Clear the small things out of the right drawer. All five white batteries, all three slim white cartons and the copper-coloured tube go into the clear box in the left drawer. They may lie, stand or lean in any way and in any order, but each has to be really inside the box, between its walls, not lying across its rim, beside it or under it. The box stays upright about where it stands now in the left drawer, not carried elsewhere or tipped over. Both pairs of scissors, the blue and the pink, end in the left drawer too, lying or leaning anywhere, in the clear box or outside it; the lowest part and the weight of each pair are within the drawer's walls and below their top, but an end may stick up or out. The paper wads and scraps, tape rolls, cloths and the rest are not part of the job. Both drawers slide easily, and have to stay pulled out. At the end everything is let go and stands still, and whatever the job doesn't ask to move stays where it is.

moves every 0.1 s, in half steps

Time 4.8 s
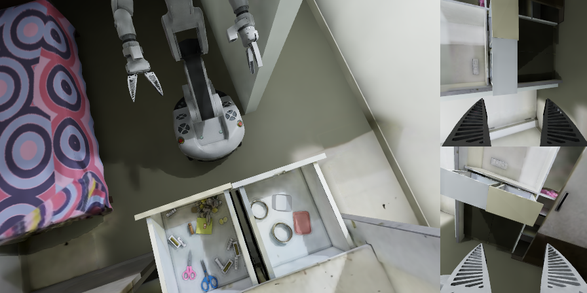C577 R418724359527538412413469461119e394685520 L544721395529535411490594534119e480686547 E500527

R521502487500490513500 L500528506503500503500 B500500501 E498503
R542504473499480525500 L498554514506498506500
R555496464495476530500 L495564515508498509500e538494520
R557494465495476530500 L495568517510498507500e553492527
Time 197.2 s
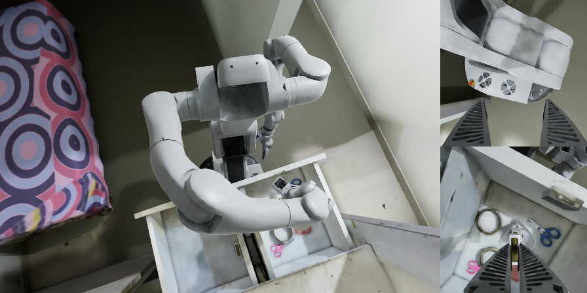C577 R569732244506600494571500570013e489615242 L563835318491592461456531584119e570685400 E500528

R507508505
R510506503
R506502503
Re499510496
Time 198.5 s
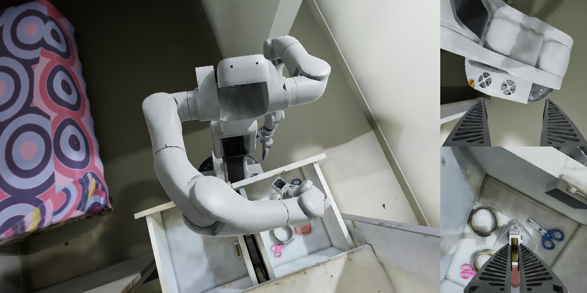C577 R571740244506600494570500571013e490623240 L563835318491592461456531584119e570685400 E500528

R499524504
R499522504
R500518500
R498518500e499528494
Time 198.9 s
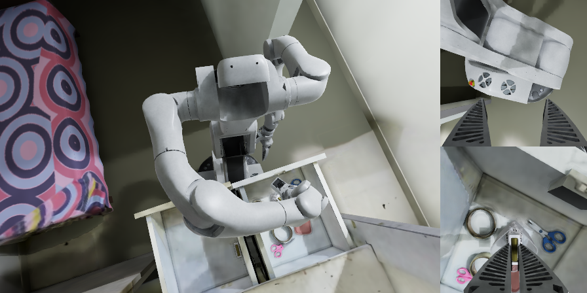C577 R571743244506600494570500571013e490627239 L563835318491592461456531584119e570685400 E500528

R498516500e497530493
R500514502
R500512502
R500512500
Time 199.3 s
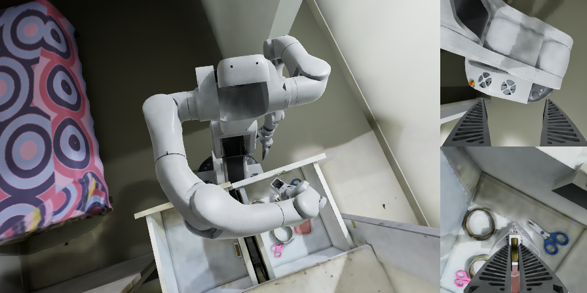C577 R571746244506600494570499571013e490631238 L563835318491592461456531584119e570685400 E500528

R500510498
R500506500e499518496
R498504500e498516498
hold
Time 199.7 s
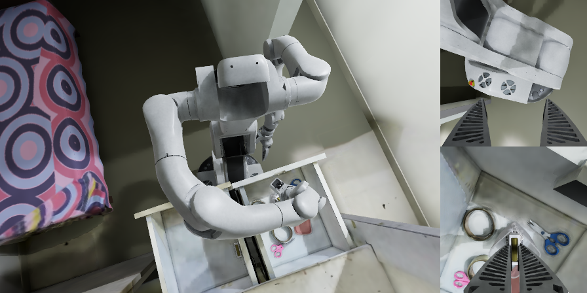C577 R571746244506600494570499571013e489633237 L563835318491592461456531584119e570685400 E500528

hold
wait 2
R500500500500500500514
R500498500500500500513
R493452495498496498511
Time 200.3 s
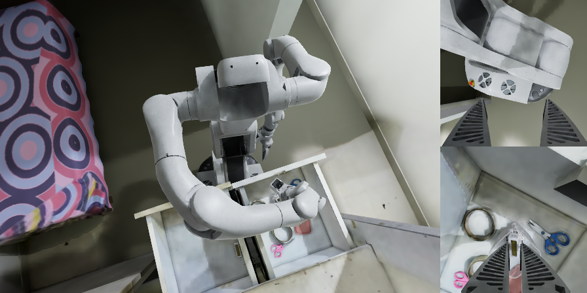C577 R571745244507600494570499571023e488632237 L563835318491592461456531584119e570685400 E500528

R485408490497494495500
R468404473493488491500
R456418457492482489500e411460484
R452436454490478488500e407478486
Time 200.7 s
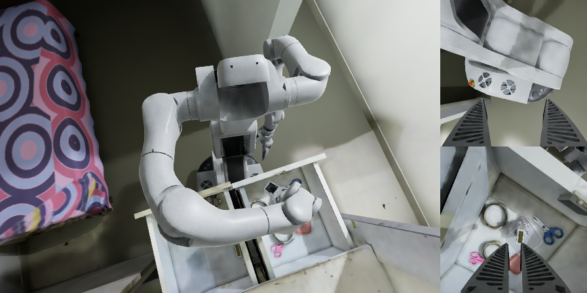C577 R565729238514599490562499578024e476623235 L563835318491592461456531584119e570685400 E500528

R452454456490480488500
R452462458489480490500
R452464456489480490500
R450472456489480492500
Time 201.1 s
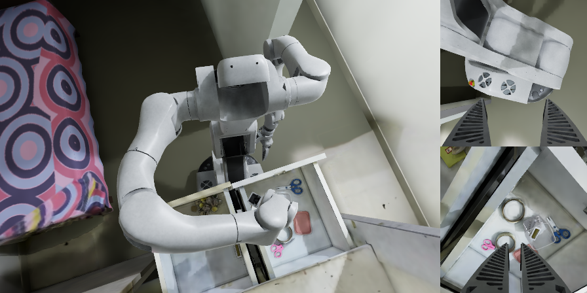C577 R556722229523596485550502587024e459621234 L563835318491592461456531584119e570685400 E500528

R448478454491480495500
R448482454490482497500
R444488455490482498500
R444494457492480501500e443538503
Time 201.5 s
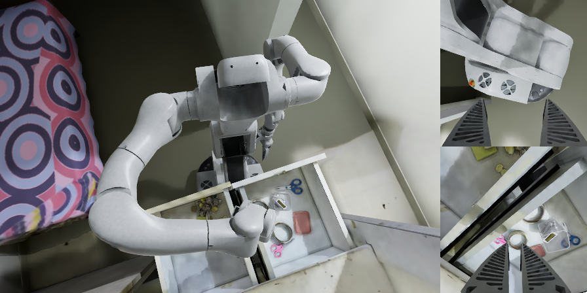C577 R546718218528594480537509592024e446624235 L563835318491592461456531584119e570685400 E500528

R444498457494482501500e449542504
R442508459497482504500
R442506457497482506500
R442506455497482506500
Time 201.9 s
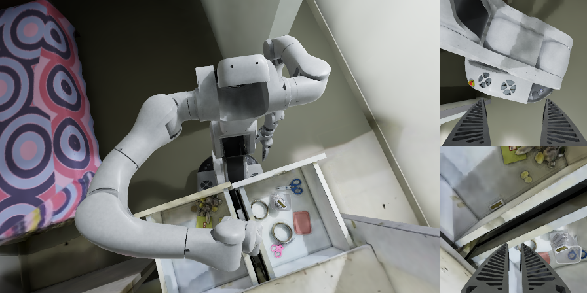C577 R536718208530593479523514596024e438631236 L563835318491592461456531584119e570685400 E500528

R442506457499482506500
R439510460501482506500e465498515
R441512461503482509500e465480519
R452502454501480506500
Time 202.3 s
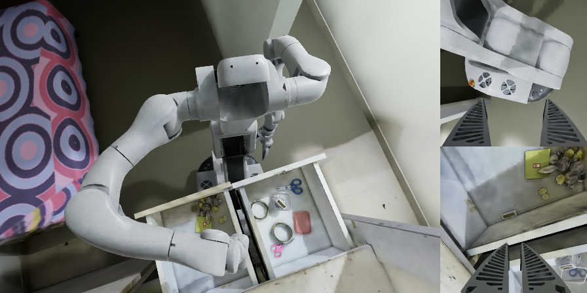C577 R525720199527595483508515599024e431632239 L563835318491592461456531584119e570685400 E500528

R453508452503480505500
R456524457505482505500
R464530456505482505500
R477546466508480503500
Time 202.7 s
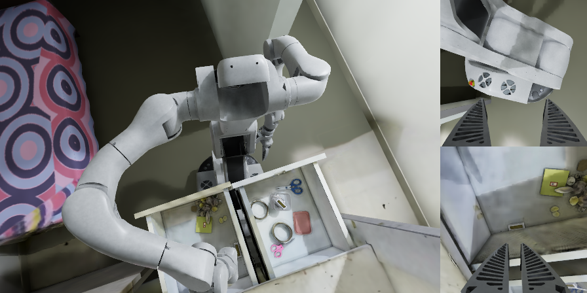C577 R516726190526596490493512599024e428633240 L563835318491592461456531584119e570685400 E500528

R487556476510478503500
R497562491510480503500
R504556499508484501500
R506548503508486501500
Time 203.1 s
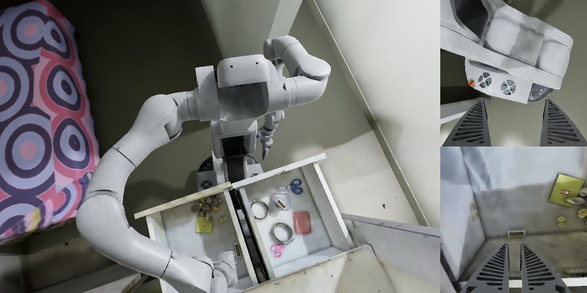C577 R516737187525597499480506598024e431636238 L563835318491592461456531584119e570685400 E500528

R501528504506492501500e517496493
R503522505e513492496
R509514497500496500500
R506518501
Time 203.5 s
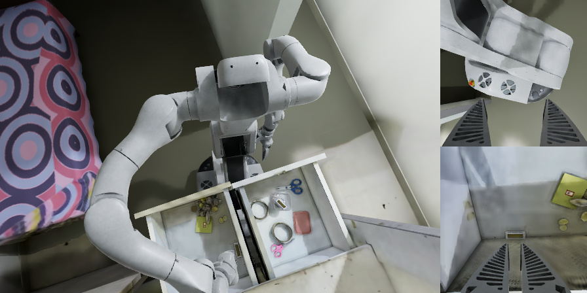C577 R517741187525597502476504597024e433637237 L563835318491592461456531584119e570685400 E500528

R501520504
R502518502502498500500
R500516500e513492496
R498514502502498502500e513488496
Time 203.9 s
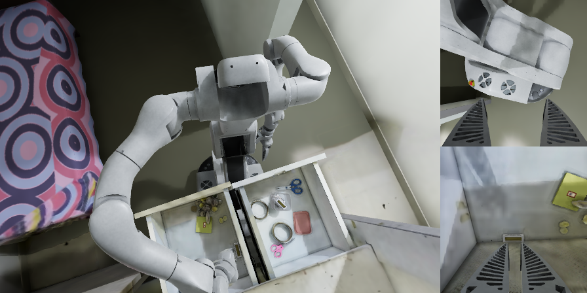C577 R517745188524597503475503597024e435638237 L563835318491592461456531584119e570685400 E500528

R507504497
R506506501
R502508502502500500500
R499506504
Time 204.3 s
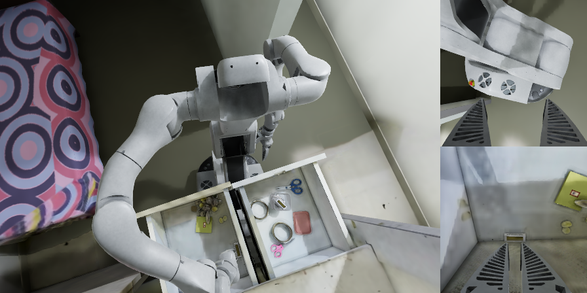C577 R518746187524597503474504597024e436637236 L563835318491592461456531584119e570685400 E500528

R499504504
R497502504
R497502504
R497502504
hold
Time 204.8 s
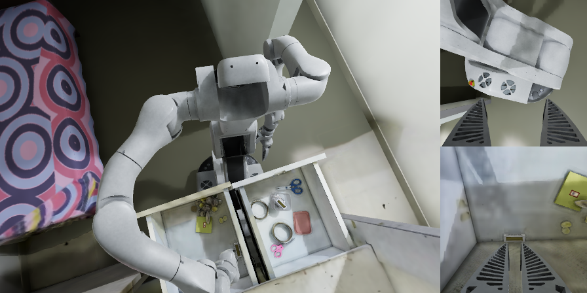C577 R518746188524597503474503597024e436638236 L563835318491592461456531584119e570685400 E500528

hold
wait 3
R508526499502498500540
R514548498502496500540
R512540502500496500530
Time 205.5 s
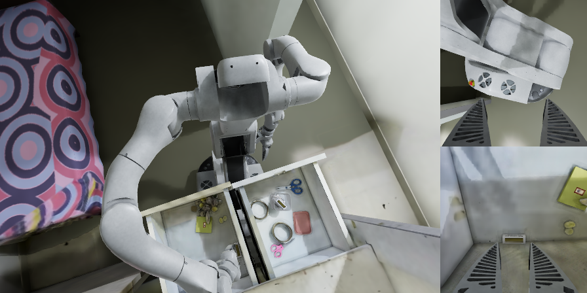C577 R520751188524597505473501596063e438640235 L563835318491592461456531584119e570685400 E500528

R508536501500498500512
R506536499498498500505
R506536499
R506530499
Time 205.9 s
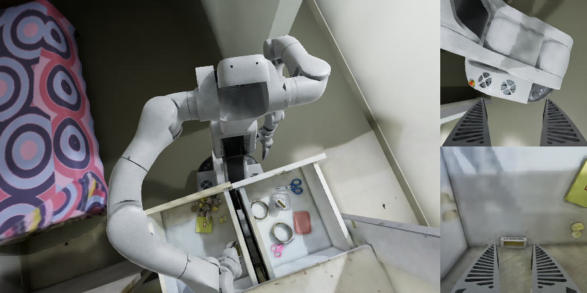C577 R521757189524597505473502596070e440644235 L563835318491592461456531584119e570685400 E500528

R503524496e513502496
R501520496e510498498
R505510495
R503508496
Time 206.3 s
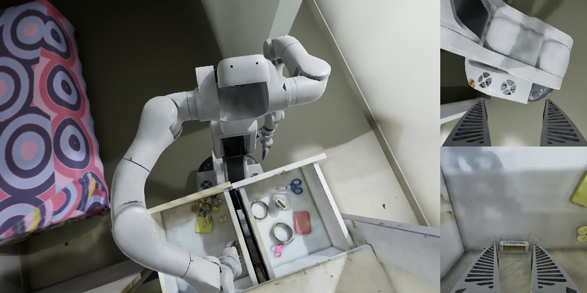C577 R521761188524597505472502596070e441645234 L563835318491592461456531584119e570685400 E500528

R500512500
R500512500
R500512498
R500510498
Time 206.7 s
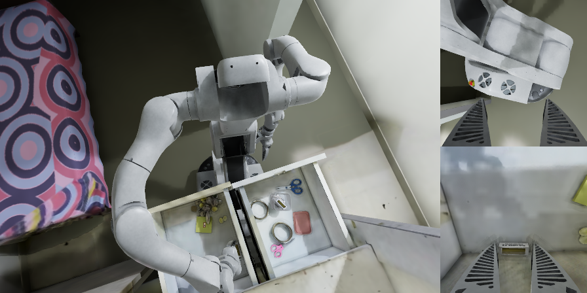C577 R521763188524597505472502596070e442646234 L563835318491592461456531584119e570685400 E500528

R500506498
R500504498
hold
hold
R501500496
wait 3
R498500498500500500460
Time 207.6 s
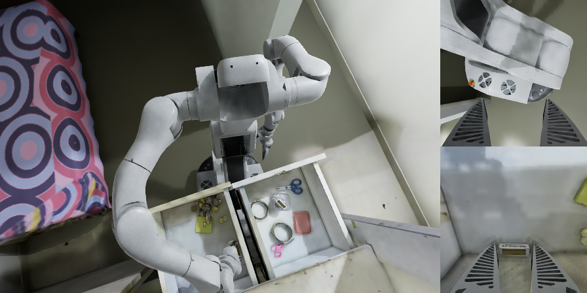C577 R521764188524597505472502596063e442646234 L563835318491592461456531584119e570685400 E500528

R500500498500500500460
R500500500500500500460
R500500502500500500460
R500500502500500500460
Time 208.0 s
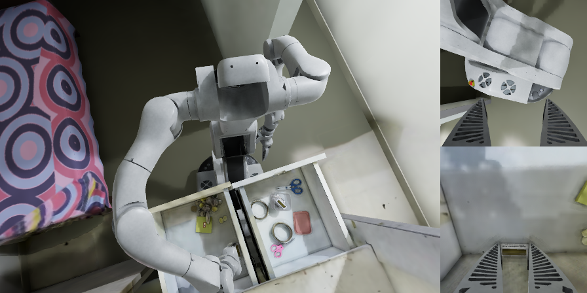C577 R521764188524597505472502596055e441646234 L563835318491592461456531584119e570685400 E500528

R484468496500506500490
R469438489500510500490
R453448479500522500490
R445476475500530500490
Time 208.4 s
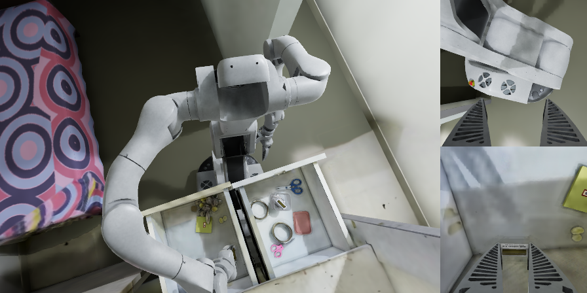C577 R515756186525597502482502598055e437642236 L563835318491592461456531584119e570685400 E500528

R460494486500520500490
R467502489500516500490
R467508489500520500490
R467510489502518500490
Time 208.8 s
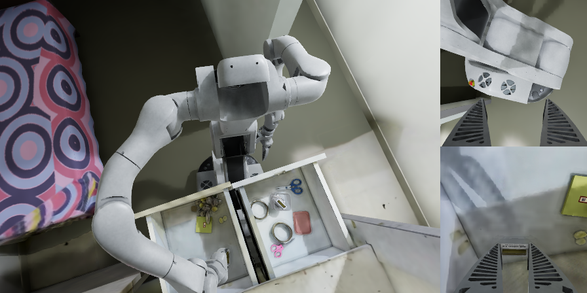C577 R509757183525597499494503600055e432642237 L563835318491592461456531584119e570685400 E500528

R482516497502510500490
R492520499502506500490
R496520501
R498516502
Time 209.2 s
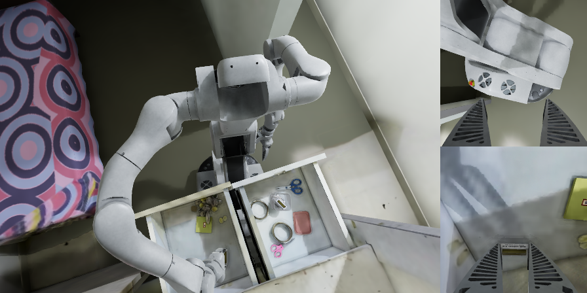C577 R507760182524597498497502600055e432644238 L563835318491592461456531584119e570685400 E500528

R502514502
R502512500
R502512500
R502512500500502498490
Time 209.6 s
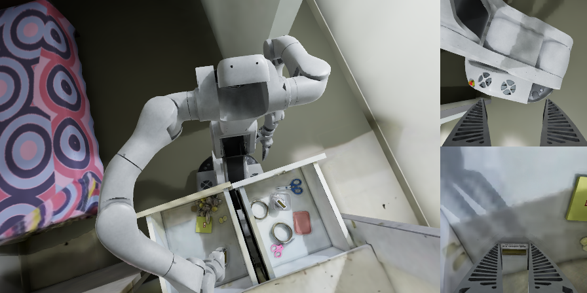C577 R507762182524597499497502600055e432645237 L563835318491592461456531584119e570685400 E500528

R502510500
R502506500
R502502500
hold
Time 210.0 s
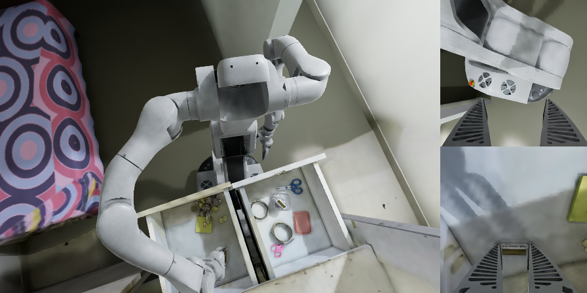C577 R507763182525597498498502600055e432646237 L563835318491592461456531584119e570685400 E500528

hold
hold
R502496500500502500514
R502496502500502500512
R496472501502510500511
